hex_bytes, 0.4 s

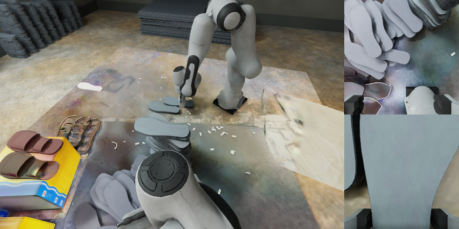R 87 812 852, 17 99 -2, 13 -1 99, 62. L -12 490 78, 0 100 -3, 93 1 37, 78. Camera 832, 0 74 67, 100 0 0

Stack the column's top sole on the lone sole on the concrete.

7F87FC80D8008008006B9800800800800800800000
